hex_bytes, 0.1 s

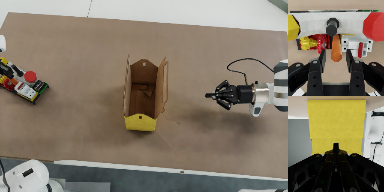R 280 823 396, -98 19 5, -5 0 -100, 0. L -574 826 490, 1 100 0, 88 -1 -47, 39. Camera 965, 1 90 43, 100 -2 0

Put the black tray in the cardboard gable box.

800800800800800800FFE7FB8048128008008008B8
